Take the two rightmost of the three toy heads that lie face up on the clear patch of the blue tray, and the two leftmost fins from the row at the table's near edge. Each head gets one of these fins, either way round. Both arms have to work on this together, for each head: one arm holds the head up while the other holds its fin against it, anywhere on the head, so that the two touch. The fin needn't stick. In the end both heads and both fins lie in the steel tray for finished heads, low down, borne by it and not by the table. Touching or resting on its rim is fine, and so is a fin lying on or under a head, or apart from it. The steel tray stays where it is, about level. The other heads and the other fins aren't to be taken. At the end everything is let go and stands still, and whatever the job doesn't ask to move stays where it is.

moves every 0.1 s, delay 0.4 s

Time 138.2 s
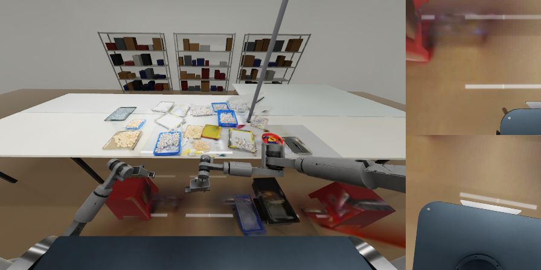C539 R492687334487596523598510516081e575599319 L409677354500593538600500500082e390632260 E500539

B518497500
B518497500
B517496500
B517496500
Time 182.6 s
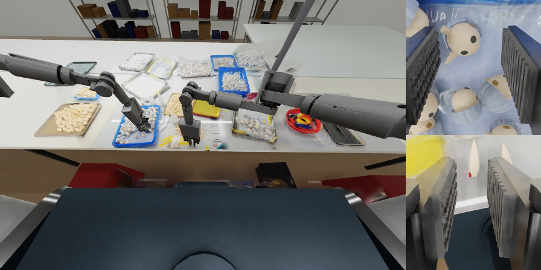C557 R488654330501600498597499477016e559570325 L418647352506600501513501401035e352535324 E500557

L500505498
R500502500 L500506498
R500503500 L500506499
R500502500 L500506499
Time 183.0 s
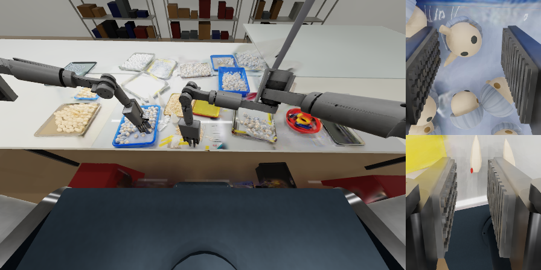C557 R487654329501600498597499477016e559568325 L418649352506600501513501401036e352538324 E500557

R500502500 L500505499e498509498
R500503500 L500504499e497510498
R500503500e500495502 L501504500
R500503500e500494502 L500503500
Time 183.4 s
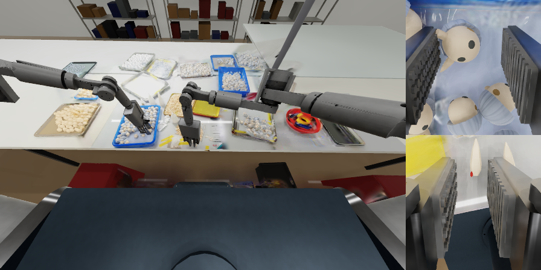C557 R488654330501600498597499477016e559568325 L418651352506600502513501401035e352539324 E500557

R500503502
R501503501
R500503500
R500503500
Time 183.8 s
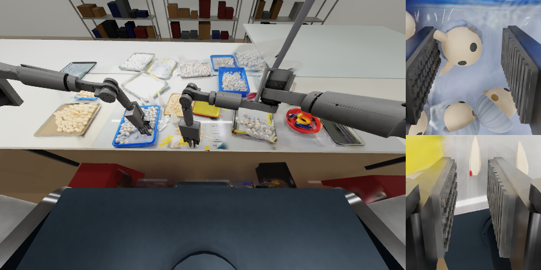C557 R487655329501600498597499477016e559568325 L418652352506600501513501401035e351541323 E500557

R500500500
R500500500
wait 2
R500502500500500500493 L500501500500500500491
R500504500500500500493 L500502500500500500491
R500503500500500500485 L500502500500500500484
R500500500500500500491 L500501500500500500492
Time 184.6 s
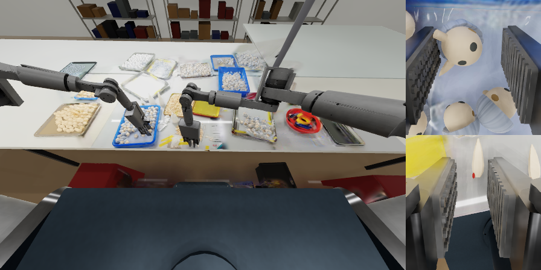C557 R487656329501600498597499477016e559567325 L418653352506600501513500401035e351541323 E500557

R501502499 L500500500500500500495
R501500500
hold
L500501500500500500506
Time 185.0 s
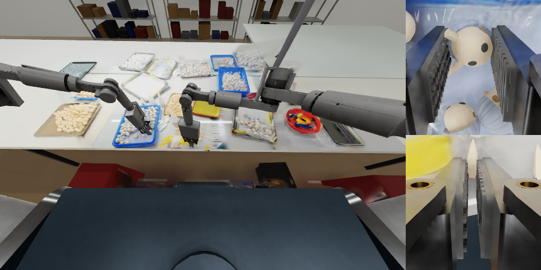C557 R487656330500600498597500477004e559567325 L418653352506600501513501401023e351542323 E500557

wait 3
R500489500 L500488500
R500477500 L500476500
R506468503 L504466496
R511461506 L507462490
R526462513 L514463477
R537466518 L518465465
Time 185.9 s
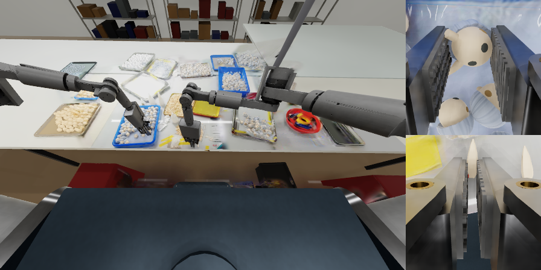C557 R488654329501600498597498477004e560566326 L418650351506600500513500401023e351540323 E500557

R524482513500478501496 L511480478500499500500e498501499
R506495505500456501496 L504495497500497500500e498510499
R500500500500451501496 L501501500500495499500
R499500500500450501496 L500501499500495500500
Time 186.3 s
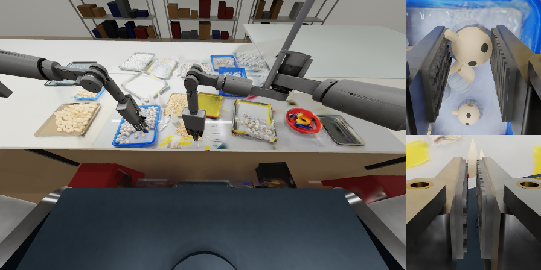C557 R496638332501600497597499477004e566559331 L422635343506600501513500401023e350534322 E500557

R500500500500450501496 L500501499500495500500
R500500501500451501496 L500501500499495500500e498510499
R500500501500451501496 L500500500499495500500e498511499
R499500500500450501496 L501501499500495499500
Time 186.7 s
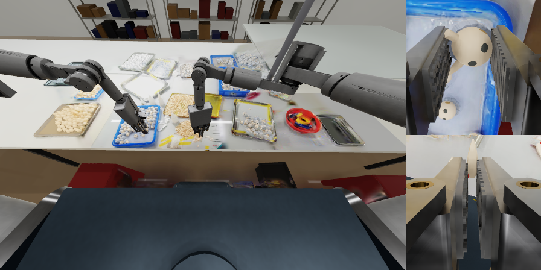C557 R500635335501600498592500539004e571555334 L424632340506600501518500402023e350535322 E500557

R499500500500450501496 L500501500500495500500
R500499501500451501496 L500501500499495500500
R500499501500473501496
R500500501500495501496 Le499507499
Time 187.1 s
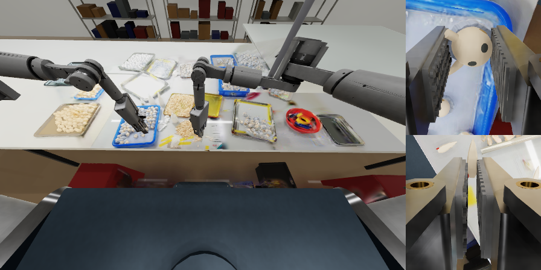C557 R499635335501600498537502593004e571553334 L424632340506600501526500403023e349537322 E500557

Le499506499
hold
hold
hold
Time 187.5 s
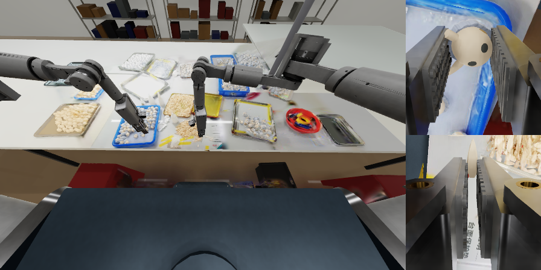C557 R499635335501600498485502599004e571551334 L423632340506600501531499405023e349537322 E500557

hold
hold
hold
hold
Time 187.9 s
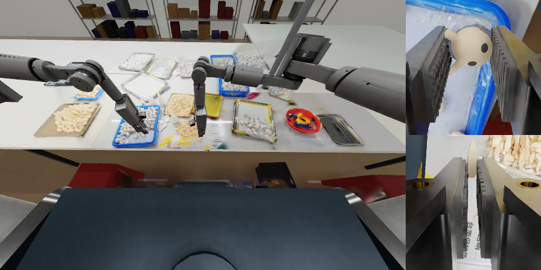C557 R499635335501600498485502599004e571551335 L423632340506600501531499405023e349538321 E500557

hold
R502501501498500501496e504504501
R510503506494500504496e522514505
R523506514491501509496e546526508
R539509524489502513496e569536506
R556512534490503515496e585541499
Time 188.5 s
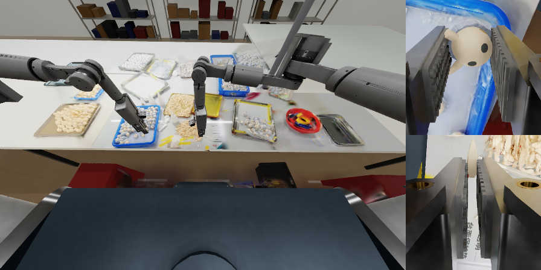C557 R499635335500600498485502599004e574552335 L424632340506600501531499405023e349538321 E500557

R574514542494505515496e595541488
R590514543499505513496e599535476
R601514540504504510496e595525467
R603511533507503506496e586514463
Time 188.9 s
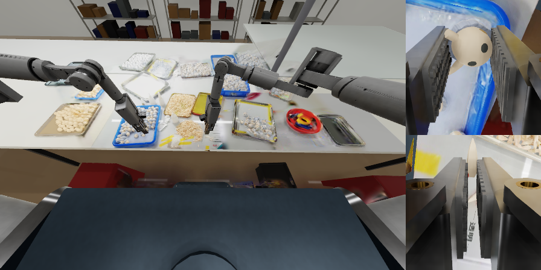C557 R511637342485598485483512598004e594562336 L424632340506600501531499405023e349538321 E500557

R595508523508502501496e570505464
R576505514507501499496e550500470
R548502507504500499496e530498481
R519501502e511499493
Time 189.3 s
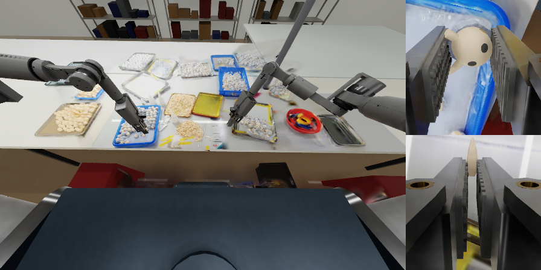C557 R548641359467593487484508598004e631574327 L424632340506600501531499405023e349538322 E500557

R504501500
hold
hold
hold
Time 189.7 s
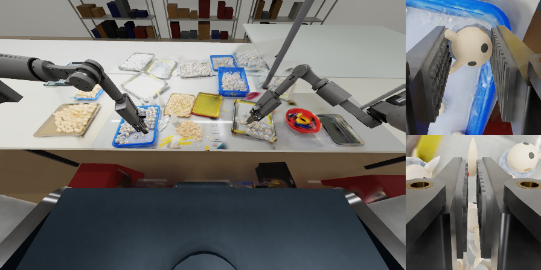C557 R575643364467594495485501599004e651575316 L424632340506600501531499405023e349538321 E500557

L505501503501500499500e502502502
L520502513502500497500e510506508
L540504525503500494500e522511515
L560505534505500491500e533517521
L577506539506500489500e543522524
L592506541506501487500e553527524
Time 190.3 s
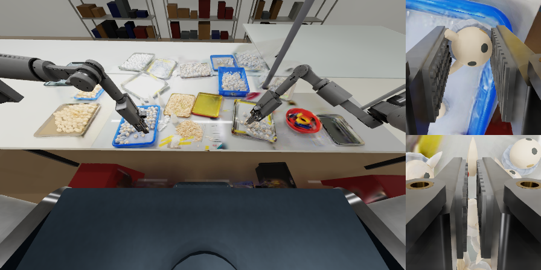C557 R575643364467594495485501599004e651575316 L426632341507600502531500405023e351539323 E500557

L604506539506501485500e561530522
L612506533506501484500e567533517
L614506525505500484500e572535510
L614506515504500485500e575535503
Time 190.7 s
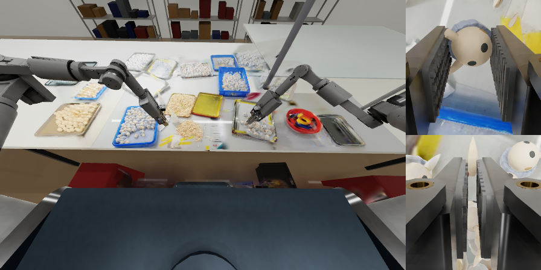C557 R575643364467594495485501599004e651575316 L453634357522597510532503405023e366547331 E500557

L611506505504501486500e575533495
L605506496503501487500e572531488
L595507488502501488500e567528482
L584507482501501490500e559525479
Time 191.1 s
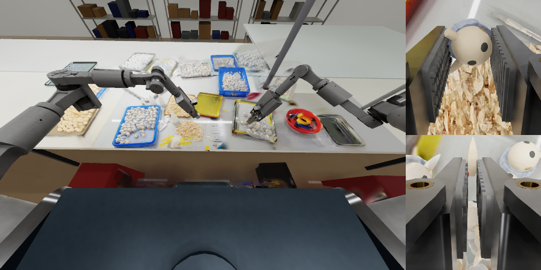C557 R575643364467594495485501599004e651575316 L500635372544588519533504406023e393560337 E500557

L570507479501501492500e551521477
L555506479501501493500e540516479
L539506482500501495500e528511483
L522504489e517506489
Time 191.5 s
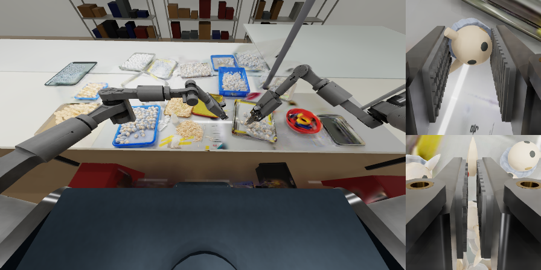C557 R575643364467594495485501599004e651575316 L543637371560577522533502405023e422572332 E500557

L508501496e507503496
hold
hold
hold
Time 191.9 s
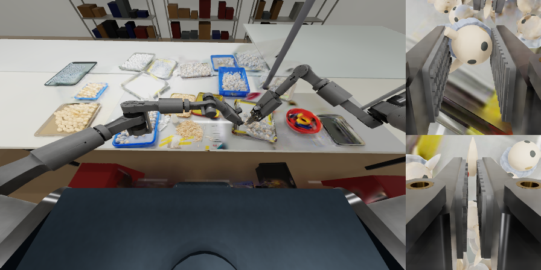C557 R575643364467594495485501599004e651575316 L564640363567571522531500405023e438578324 E500557

hold
R499499500
R498497500
R497497500
R497497501
R497497500
R497498500
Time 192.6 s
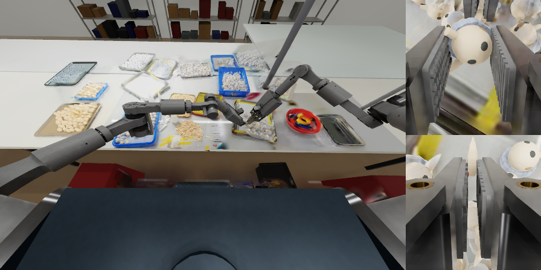C557 R575643364467594495485500599004e651575316 L565639363567571522531500405023e439579323 E500557

R498499500
R498499500
R498500500
R498500500
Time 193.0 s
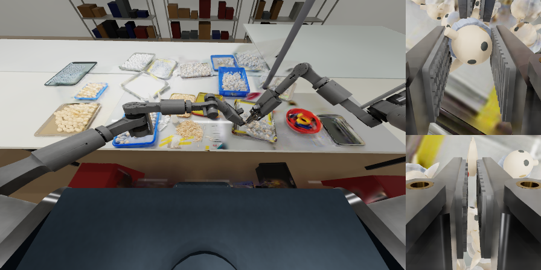C557 R574641365467594495485500599004e650574316 L565639363567571522531500405023e439579323 E500557

R498499499
R497499499
R500500500
R500500500
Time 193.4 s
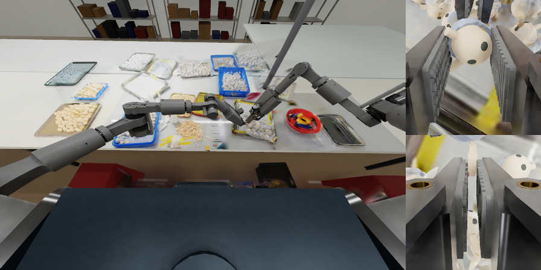C557 R573641365467594495485500599004e650574317 L565640363567571522531500405023e439579323 E500557

hold
hold
hold
hold
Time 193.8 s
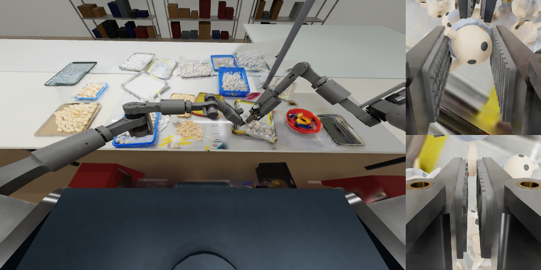C557 R573641364468594495485501599004e650574317 L565640363567571522531500405023e439579324 E500557

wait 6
R501501500
R505502502
R509503504 Le498492505
R511502516 Le498489506
R512500528 L499501502
R511501533500501497496 L500504501
R510501534501501495496 L501506500
R507500529501500496496 L501505499e501491504
R507501528501500496496 L501506500e501490504
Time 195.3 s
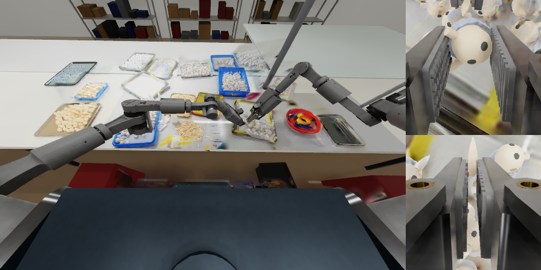C557 R576641369467594494485500599004e649574318 L565640363567571522531500405023e439577324 E500557

R508502532501500494496 L501508501
R507501529501500494496 L501509501
R506505529501500495496 L502510501
R507509529501500495496 L502511501e504494501
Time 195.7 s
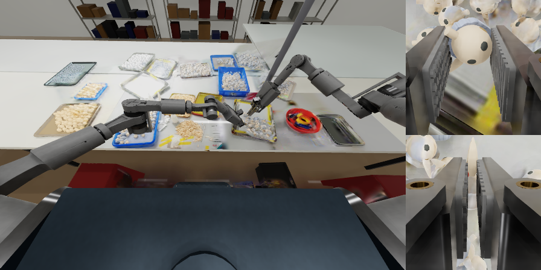C557 R580641382472596496485500599004e641570324 L565642362567571522531499405023e440576324 E500557

R504507520500500496496 L501509500e503491503
R502509514 L500508502
R503512512500501498496 L501508502
R503512510 L500509501
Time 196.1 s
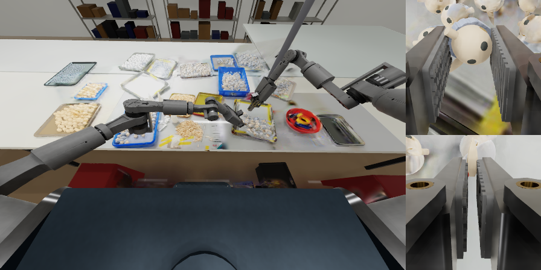C557 R584643394480598497485500599004e631566331 L566645363567571522531500405023e441576324 E500557

R502510508500500498496 L500507500
R502507505 L500505501e502492503
R500505503 L500504502e503490503
R501506503 L499504503
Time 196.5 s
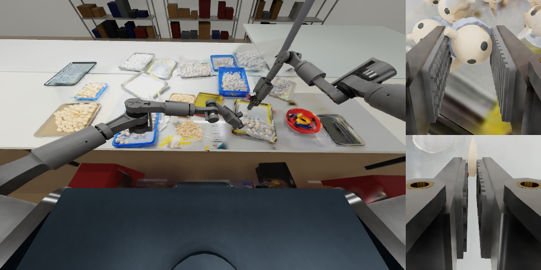C557 R585648401484599497485501599004e623564334 L567648364567571522531500405022e443575323 E500557

R501506503 L499504503
R501506502 L499505502
R501506501 L499504501
R502506501500500499496 L500504501
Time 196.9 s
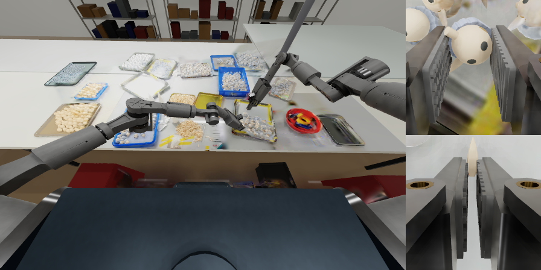C557 R586651403485599497485501599004e618563335 L567651363567571522531500405022e444575323 E500557

R502505502 L499504502e502491503
R501502501 L499502502e501490504
L498500504
L498500503
